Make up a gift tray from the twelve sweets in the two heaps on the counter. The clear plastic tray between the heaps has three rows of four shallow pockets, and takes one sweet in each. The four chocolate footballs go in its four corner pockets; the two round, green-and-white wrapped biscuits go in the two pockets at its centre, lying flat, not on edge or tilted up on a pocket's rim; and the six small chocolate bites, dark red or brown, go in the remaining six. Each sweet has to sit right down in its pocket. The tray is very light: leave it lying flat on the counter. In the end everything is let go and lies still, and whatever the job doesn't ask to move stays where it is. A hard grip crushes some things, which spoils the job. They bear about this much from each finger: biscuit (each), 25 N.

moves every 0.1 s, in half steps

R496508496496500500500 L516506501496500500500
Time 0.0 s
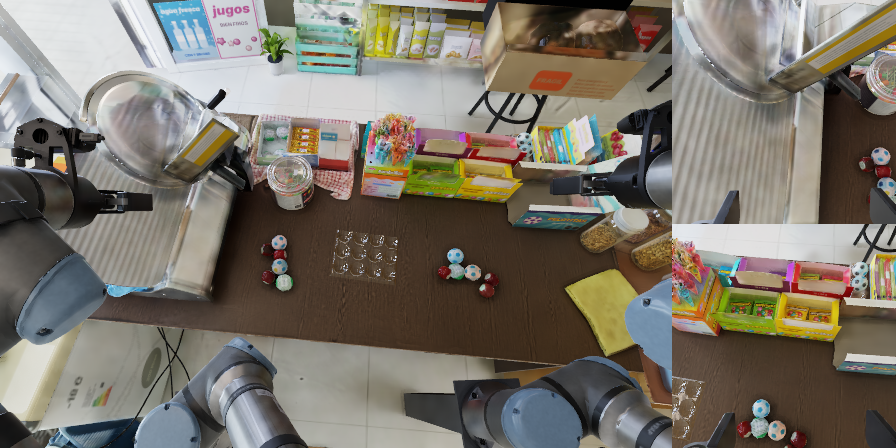C565 R608632331497588547600501505087 L412634321497588547600502503088

R491514489492502499500 L532512502494502500500
R482544477484504501500 L566534503486502501500
R472572468476506500500 L594554505480504500500
R467610459468508502500 L622586505474504500500
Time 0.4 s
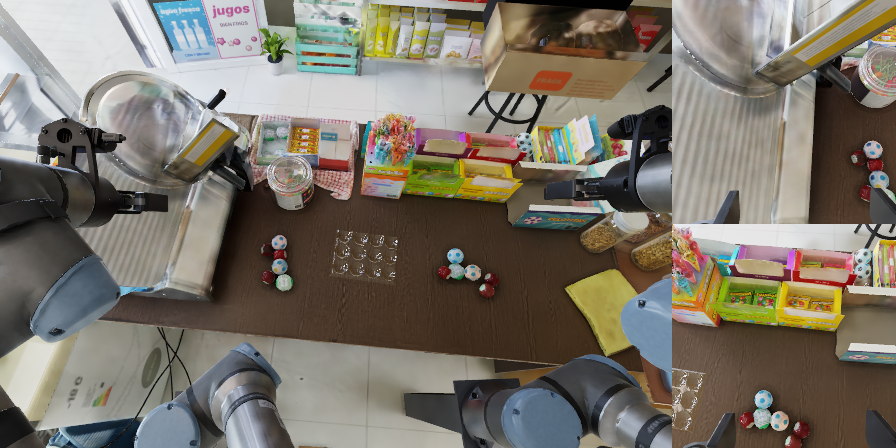C565 R606636329497591542600502504087 L419638321497590543600502502088

R461642453462508501500 L638608507468506502500
R462672451458510501500 L646632505466506501500
R462692451458510501500 L648648505464508501500
R464710451456510499500 L644662505464508501500
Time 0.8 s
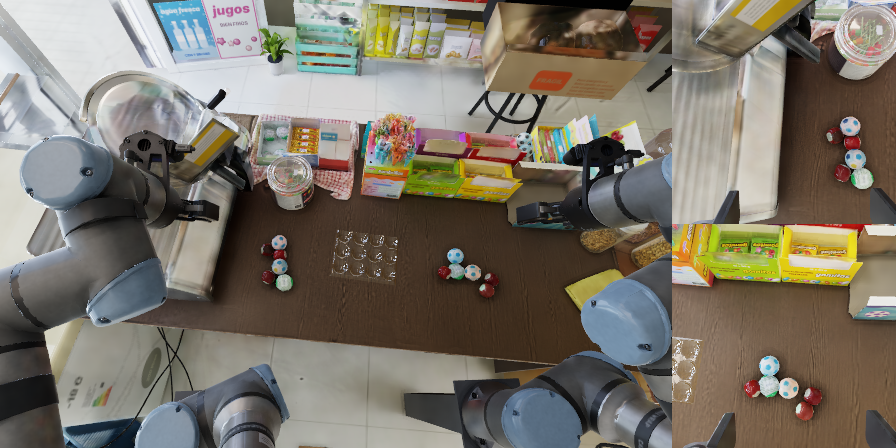C565 R602656324498596527600502500087 L436652322499595530600502499088

R465724453456510499500 L640672503464508501500
R469726458458510499500 L630684502464508499500
R473726462460510497500 L622692501464508499500
R480690470468510498500 L606692500466506499500
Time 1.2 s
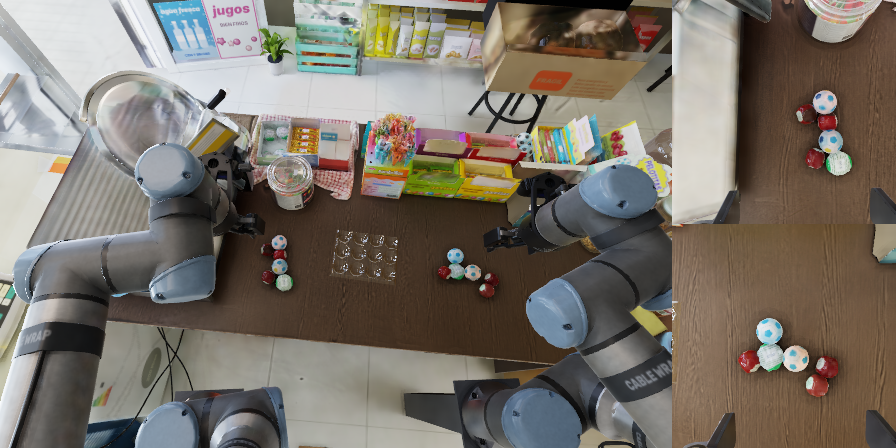C565 R598682319499600509600501495087 L452674323500599515600501495088

R486658477474508498500 L594690499466506499500
R493606485482506499500 L570660497472506500500
R497566492490502499500 L550632498478504500500
R498536496494502500500 L530588496486504501500
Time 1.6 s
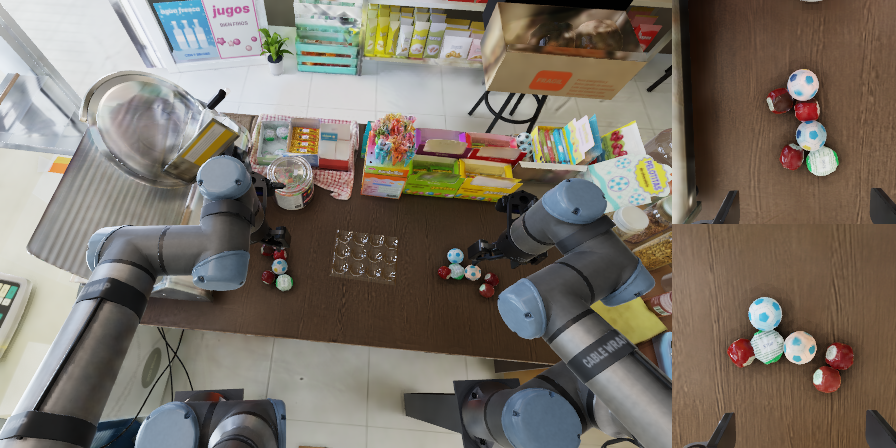C565 R596697317500600501600500492087 L461693323500600503600500493088

R500518498 L516554497492502499500
R500508498 L508530499
R500504498 L504516498
L502508500
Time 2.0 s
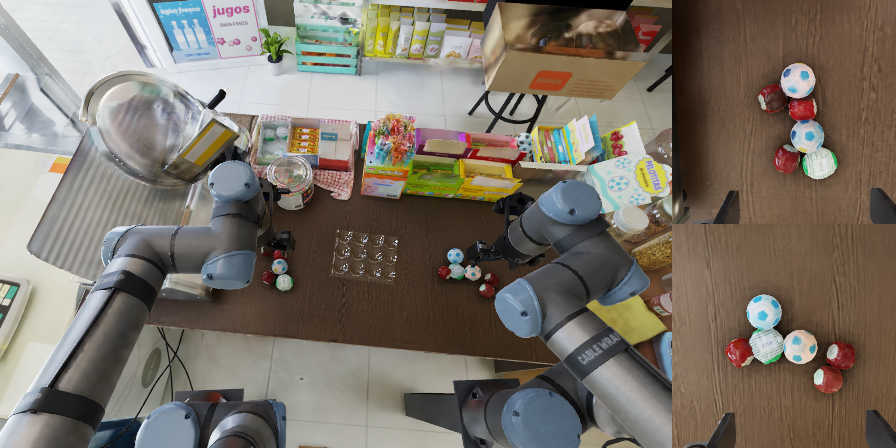C565 R596699317500600500600500492087 L463698323500600500600500492088

L502504500
hold
hold
hold
hold
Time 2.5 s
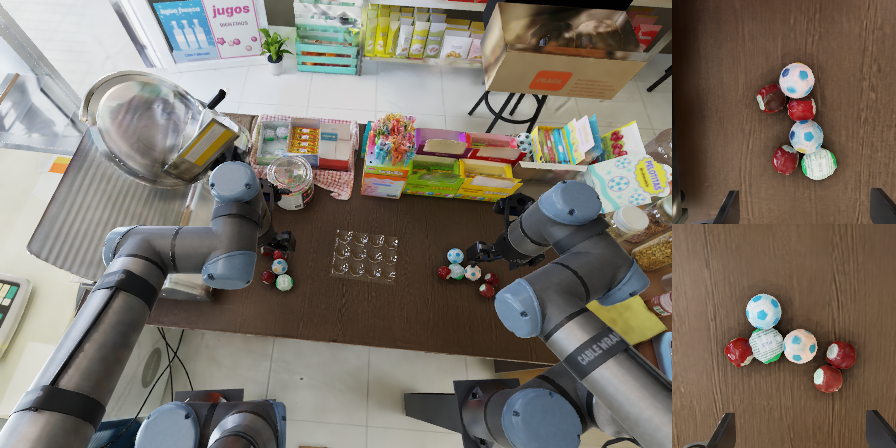C565 R596699316500600500600500492087 L463699323500600500600500492088

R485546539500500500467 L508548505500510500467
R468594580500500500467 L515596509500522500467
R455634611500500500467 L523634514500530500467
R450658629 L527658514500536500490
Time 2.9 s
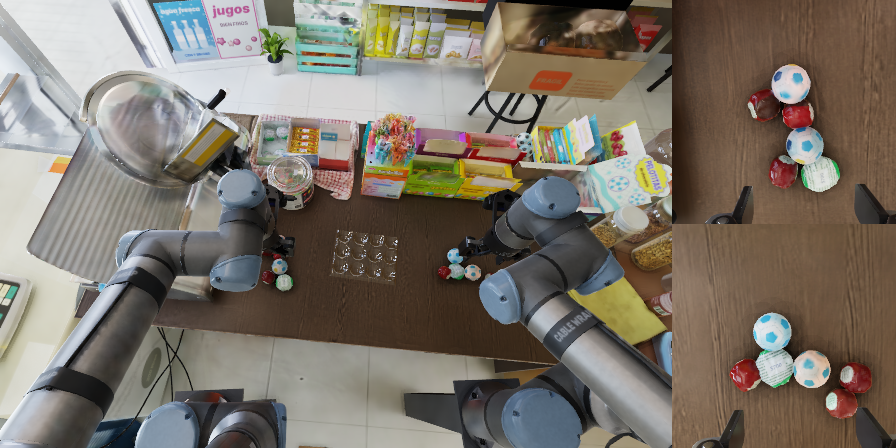C565 R593707324500600500600500492069 L465708324500600500599500485064

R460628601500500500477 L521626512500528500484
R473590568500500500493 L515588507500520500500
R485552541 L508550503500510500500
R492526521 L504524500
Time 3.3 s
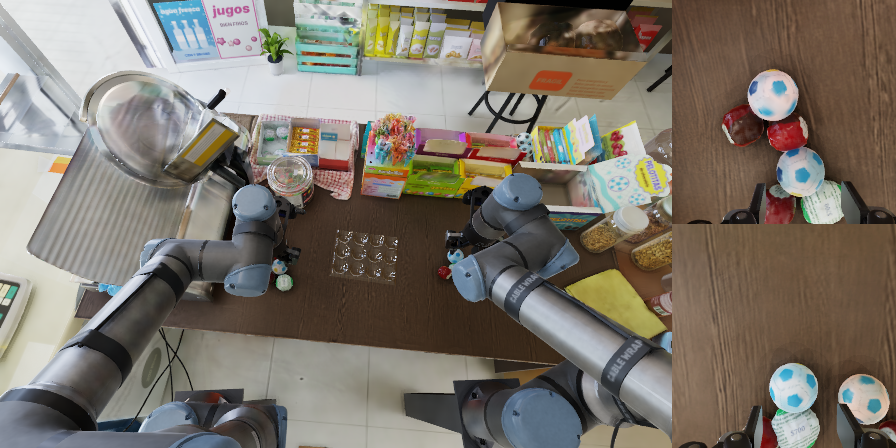C565 R589720334500600500600500492054 L467720325501600500597500476055

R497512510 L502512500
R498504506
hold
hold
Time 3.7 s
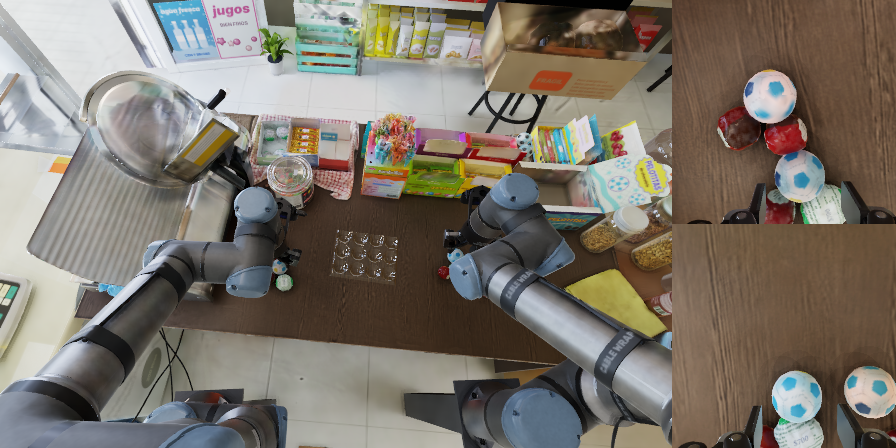C565 R589721335500600500600500492054 L467722325501600500597500475055

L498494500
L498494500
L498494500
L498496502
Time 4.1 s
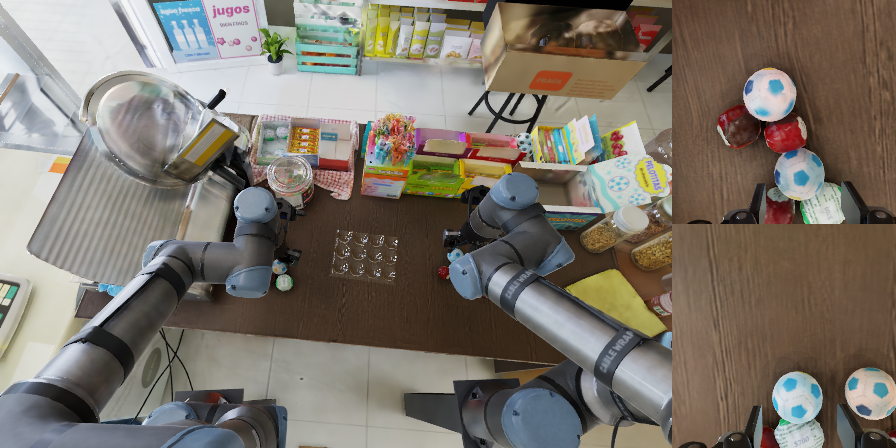C565 R589721335500600500600500492054 L467722325501600500597499475055

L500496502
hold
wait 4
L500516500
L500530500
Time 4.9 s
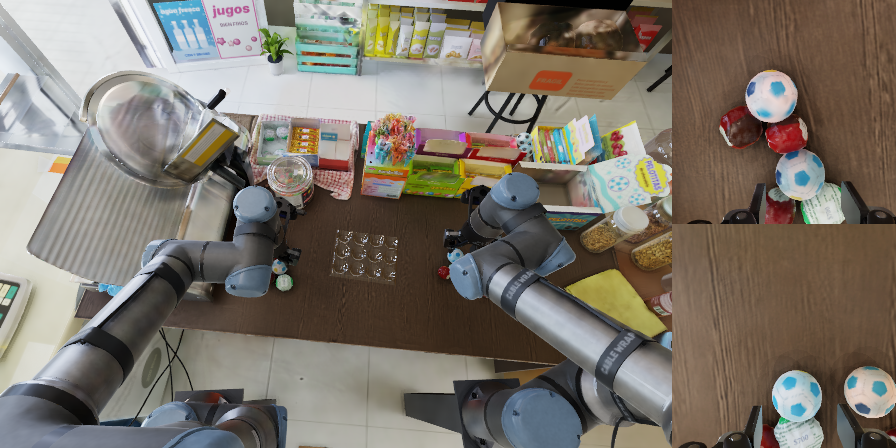C565 R589721335500600500600500492054 L467721325501600500597500476055

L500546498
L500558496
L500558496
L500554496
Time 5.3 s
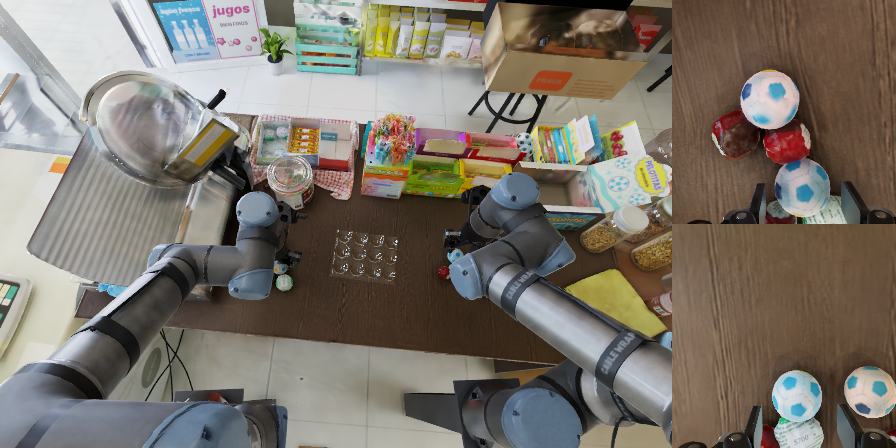C565 R589721335500600500600500492054 L467727325501600500597500476055

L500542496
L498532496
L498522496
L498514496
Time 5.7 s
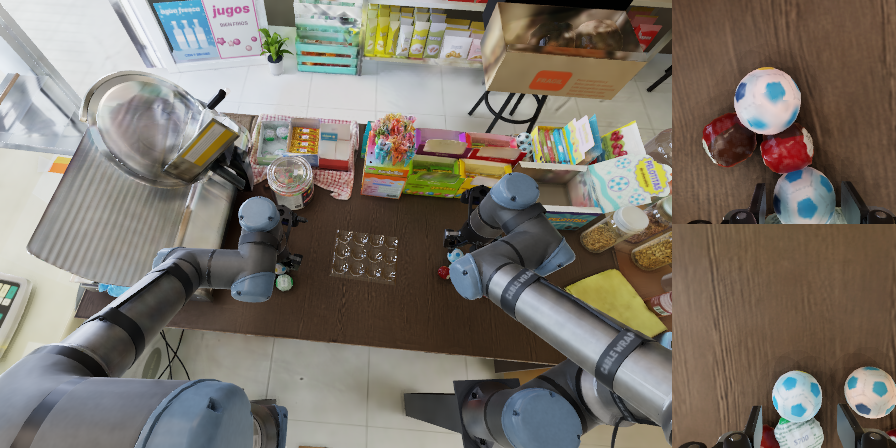C565 R589721335500600500600500492054 L467731325501600500597500476055

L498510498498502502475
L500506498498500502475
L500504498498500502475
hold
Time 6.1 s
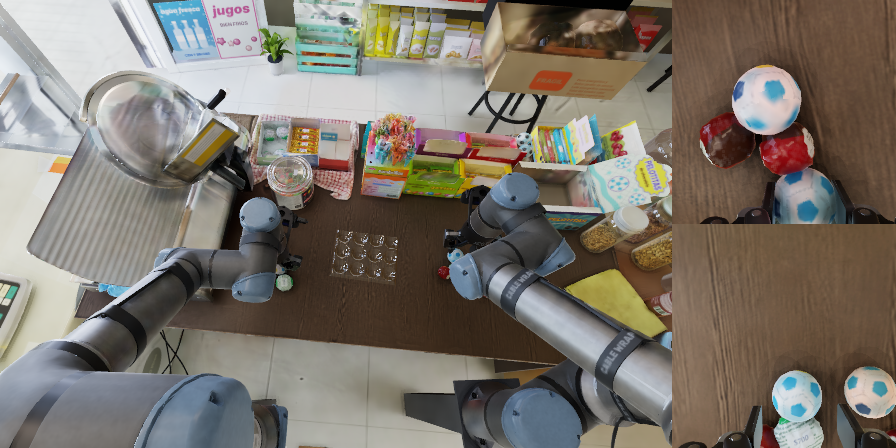C565 R589721335500600500600500492054 L467732325500600500597500475041

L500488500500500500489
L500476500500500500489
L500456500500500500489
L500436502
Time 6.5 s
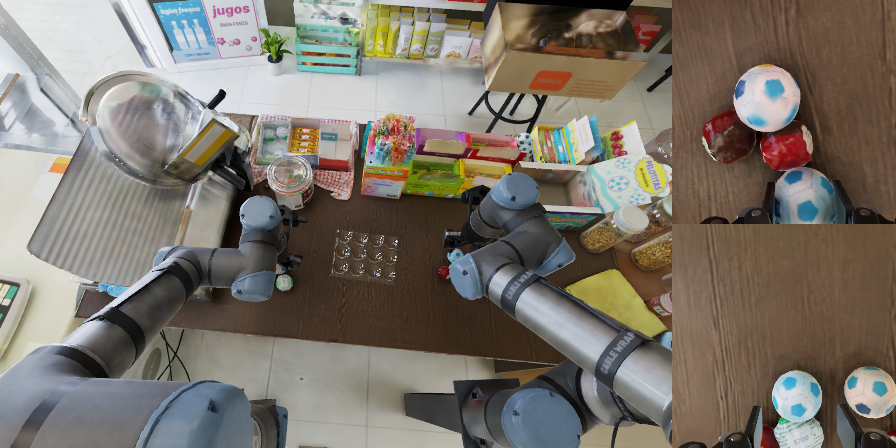C565 R589721335500600500600500492054 L467730325500600499597500475041

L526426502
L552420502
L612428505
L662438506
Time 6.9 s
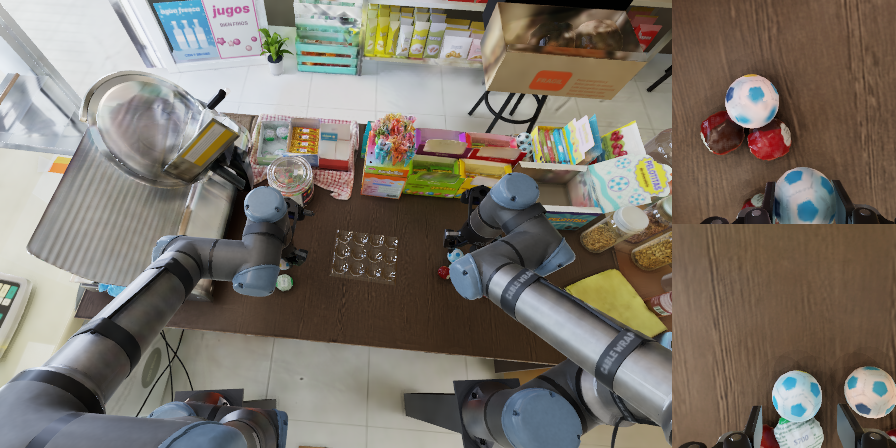C565 R589721335500600500600500492054 L473721325500600499597500475041

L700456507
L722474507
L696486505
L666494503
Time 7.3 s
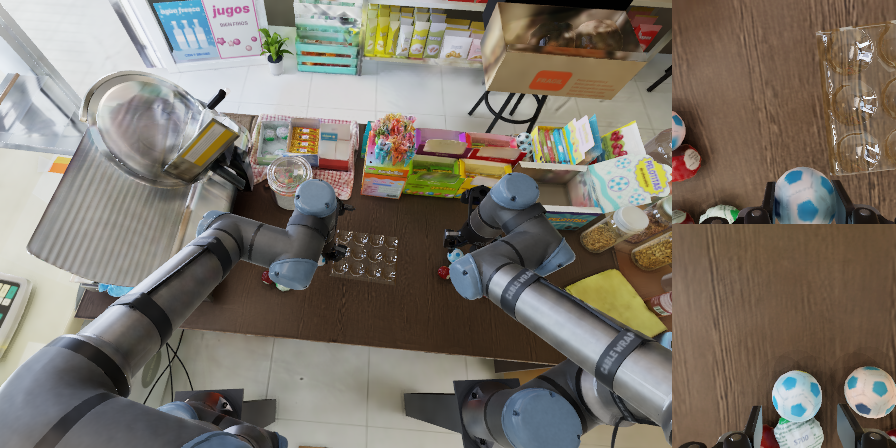C565 R589721335500600500600500492054 L497717326499600499597500475041

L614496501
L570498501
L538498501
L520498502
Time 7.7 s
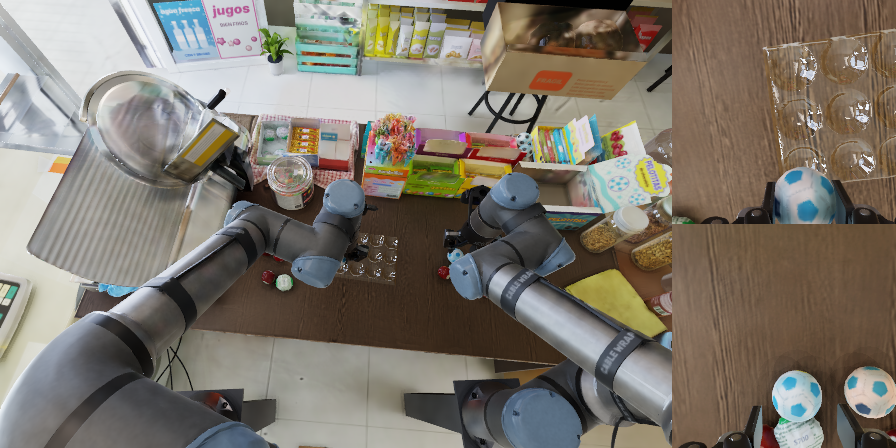C565 R589721335500600500600500492054 L507717326499600500597500475041

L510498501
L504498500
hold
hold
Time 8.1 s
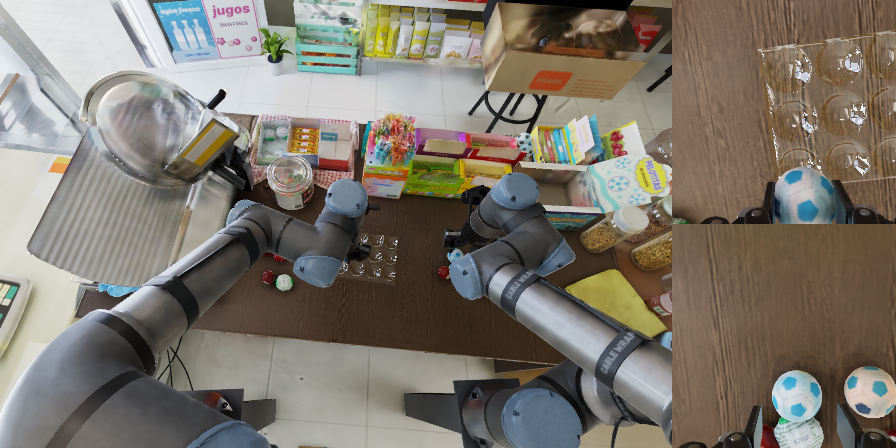C565 R589721335500600500600500492054 L508717326500600499597500475041

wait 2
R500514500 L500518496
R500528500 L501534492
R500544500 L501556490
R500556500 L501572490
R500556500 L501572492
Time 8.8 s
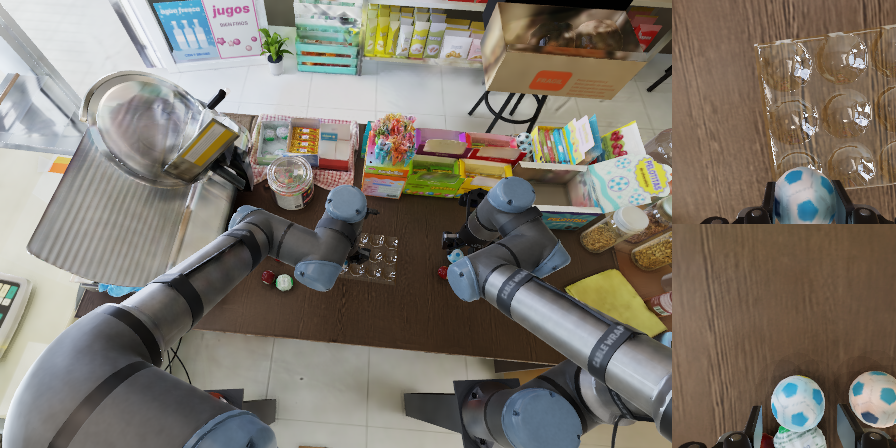C565 R589725335500600500600500492054 L509722326500600500597500475041

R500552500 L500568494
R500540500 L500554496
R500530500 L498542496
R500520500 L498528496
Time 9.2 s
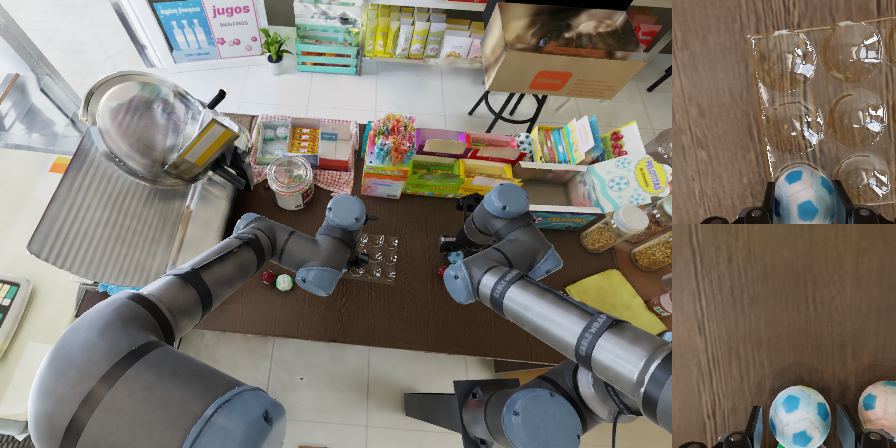C565 R589731335500600500600500492054 L509729326500600500597500475041

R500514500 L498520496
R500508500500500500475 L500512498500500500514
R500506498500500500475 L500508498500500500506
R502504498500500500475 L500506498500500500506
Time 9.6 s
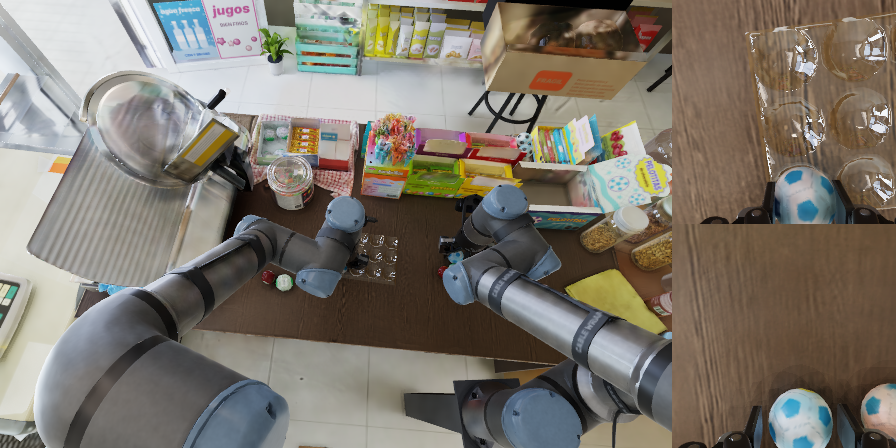C565 R589732335500600500600500492050 L509730325500600500597500475046

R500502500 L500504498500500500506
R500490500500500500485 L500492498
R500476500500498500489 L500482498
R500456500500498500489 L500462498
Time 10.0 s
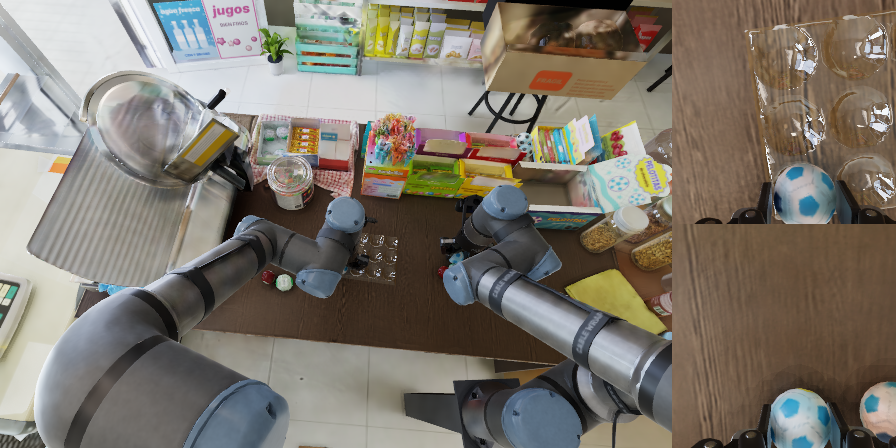C565 R589731334500600500600500492041 L509730325500600500597500475047

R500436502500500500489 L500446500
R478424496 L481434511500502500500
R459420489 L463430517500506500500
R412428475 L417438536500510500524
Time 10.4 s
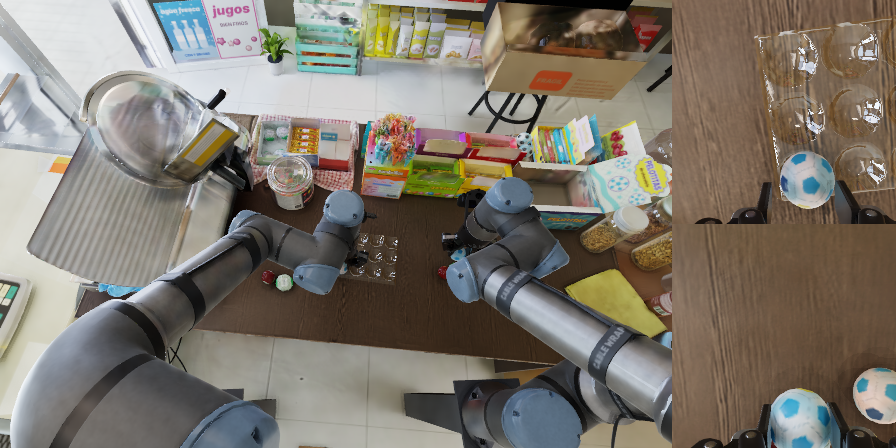C565 R587723334500600499600500492041 L507724326500600499597500474047

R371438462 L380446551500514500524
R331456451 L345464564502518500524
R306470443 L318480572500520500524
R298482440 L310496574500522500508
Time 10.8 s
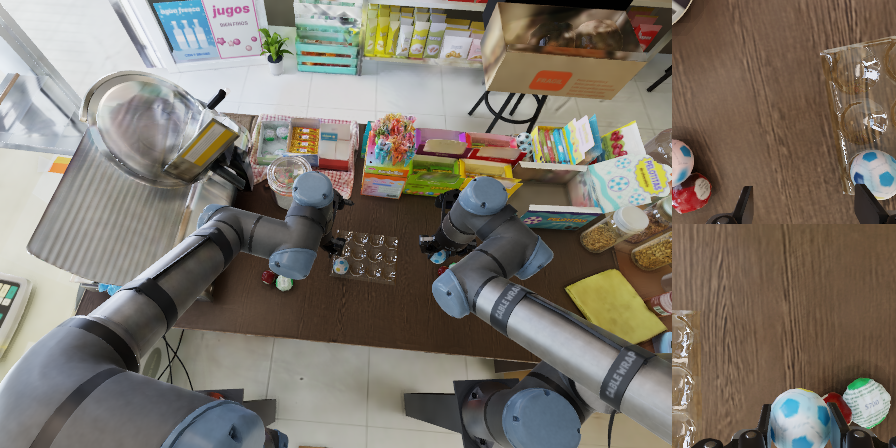C565 R569718329500600499600500492041 L490719333500600500595500468071

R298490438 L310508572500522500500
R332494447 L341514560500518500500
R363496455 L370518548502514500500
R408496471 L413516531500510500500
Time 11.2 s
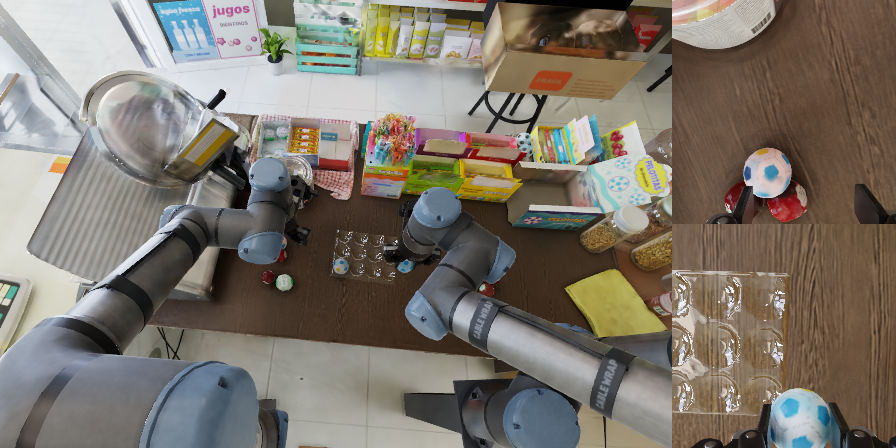C565 R548717322500600500600499492041 L470720341500600500592500461071

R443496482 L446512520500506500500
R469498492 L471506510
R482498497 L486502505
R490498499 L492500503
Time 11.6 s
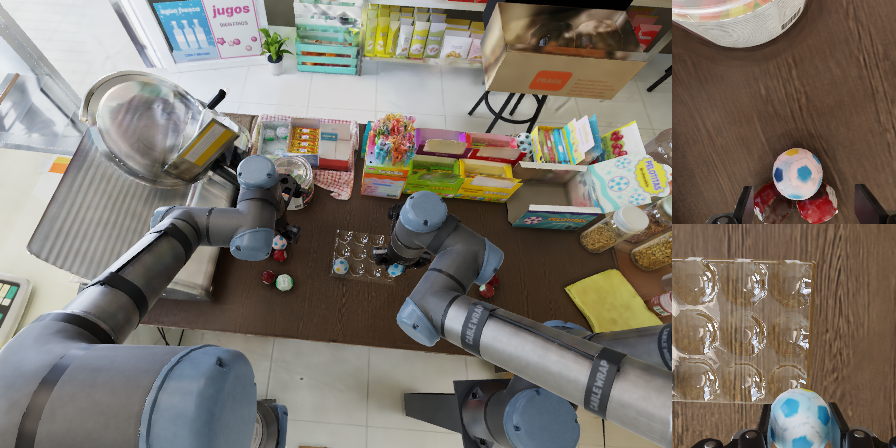C565 R543717321501600500600499492041 L466721342500600500591500459071

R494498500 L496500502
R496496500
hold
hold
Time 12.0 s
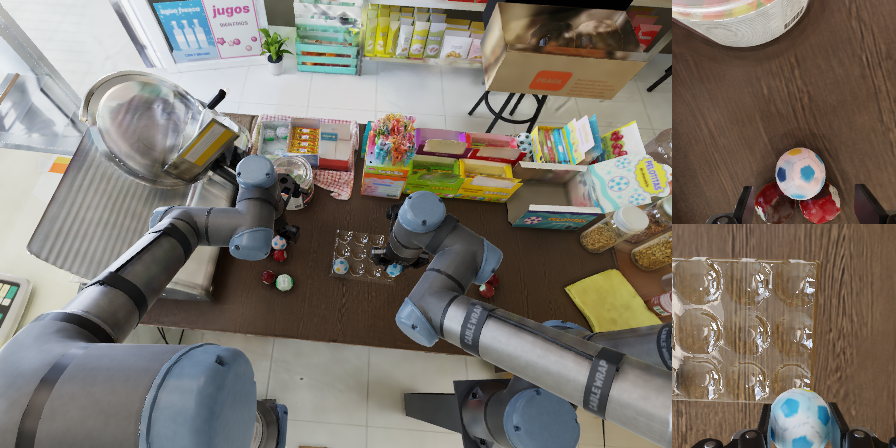C565 R542717321500600500600500492041 L465721342500600500591500459071

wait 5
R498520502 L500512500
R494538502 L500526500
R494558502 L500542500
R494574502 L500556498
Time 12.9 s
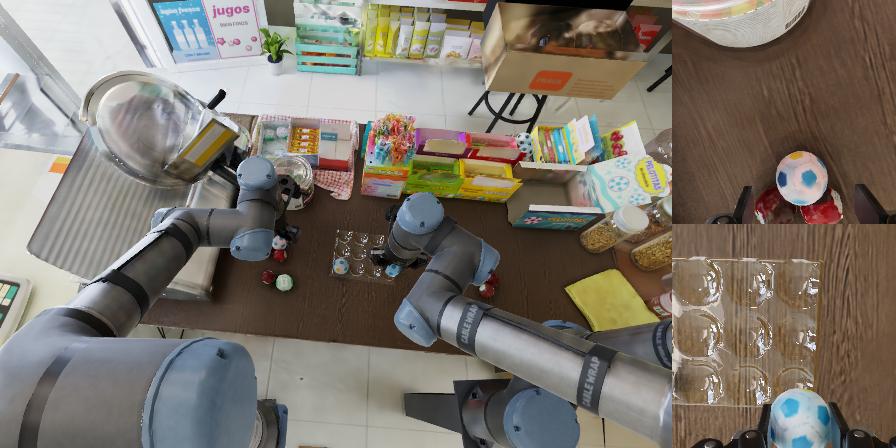C565 R542720321500600500600500492041 L465724343500600500591500459071

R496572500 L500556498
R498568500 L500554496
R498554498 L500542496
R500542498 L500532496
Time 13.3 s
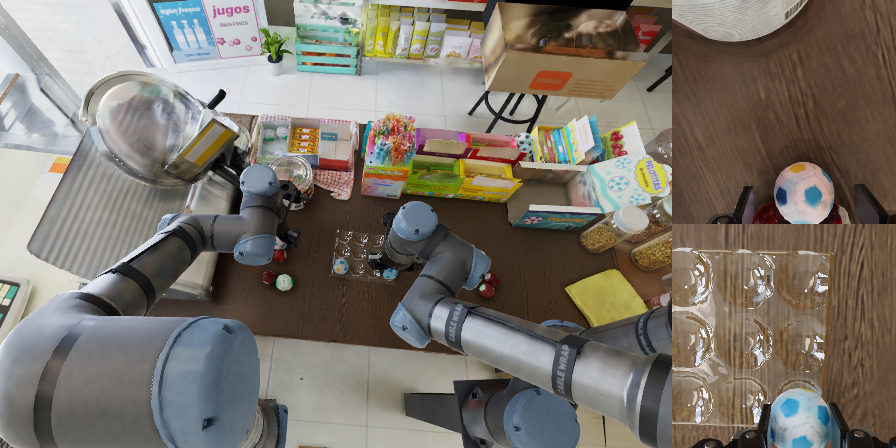C565 R541727321500600500600500492041 L465730343500600500591500459071

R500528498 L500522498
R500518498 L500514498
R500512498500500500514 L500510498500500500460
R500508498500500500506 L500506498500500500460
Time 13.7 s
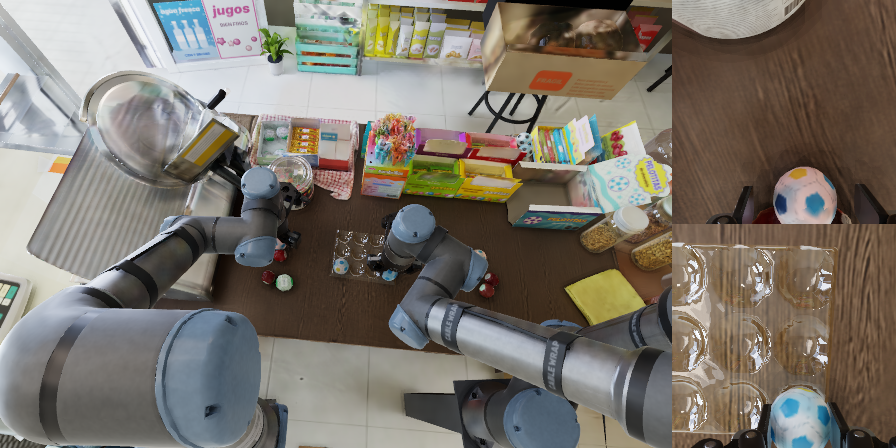C565 R541730321500600500600500492041 L465732343500600500591500459071

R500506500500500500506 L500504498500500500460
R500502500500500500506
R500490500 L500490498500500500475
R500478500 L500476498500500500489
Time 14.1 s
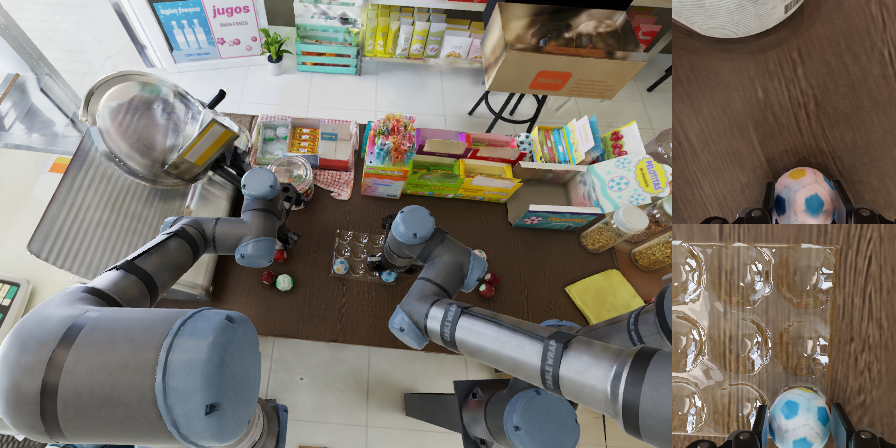C565 R541731321500600500600500492046 L465732342500600500591500459041

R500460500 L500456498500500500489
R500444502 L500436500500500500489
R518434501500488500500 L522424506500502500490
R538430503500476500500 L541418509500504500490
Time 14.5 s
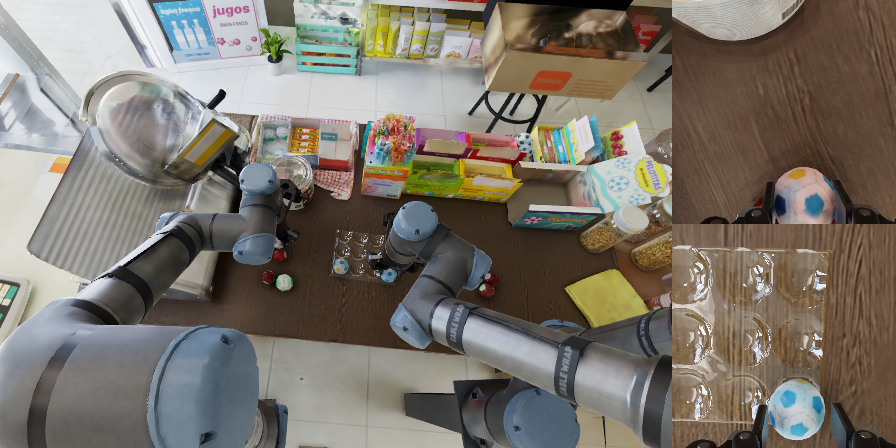C565 R542725321500600500600500493046 L466726342500600499591500459041

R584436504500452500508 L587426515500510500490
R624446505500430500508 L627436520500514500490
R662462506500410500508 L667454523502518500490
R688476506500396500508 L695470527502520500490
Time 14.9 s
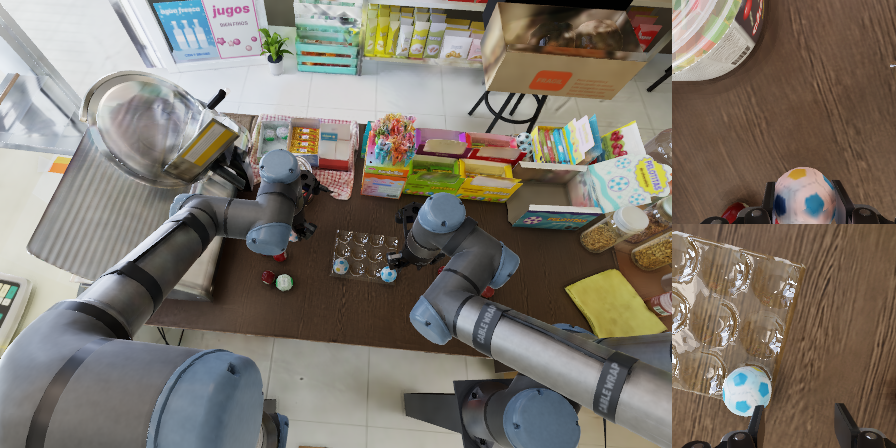C565 R555719322500600500598500519053 L479718344500600499589500454041

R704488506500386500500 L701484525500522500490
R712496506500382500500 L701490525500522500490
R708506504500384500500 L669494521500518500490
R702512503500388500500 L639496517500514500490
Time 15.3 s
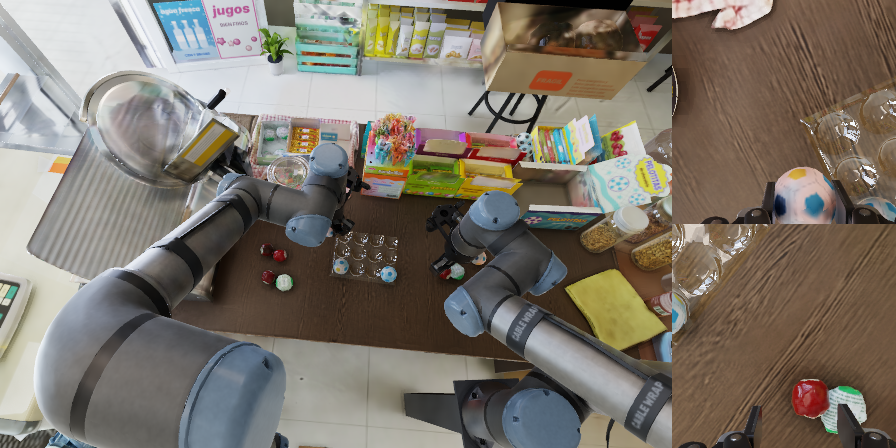C565 R576718323500600500582500557055 L500717347500600500585500447041

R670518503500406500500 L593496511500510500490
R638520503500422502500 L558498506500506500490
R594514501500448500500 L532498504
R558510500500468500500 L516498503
